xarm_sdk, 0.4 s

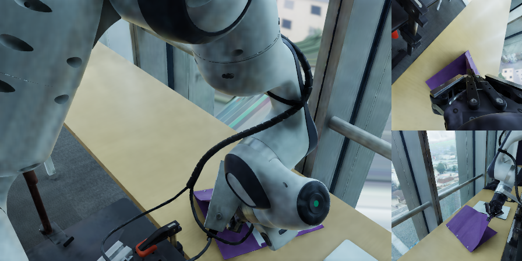R 493 124 128, 16 70 -69, 67 43 60, 2. Camera 46 -318 797, 50 63 -59, 78 -62 0
arm.set_servo_cartesian([493.1, 124.3, 127.8, 139.1, -23.8, 142.1])
arm.set_gripper_position(22)

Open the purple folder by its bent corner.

arm.set_servo_cartesian([492.9, 125.8, 125.5, 139.4, -23.9, 142.5])
arm.set_gripper_position(3)
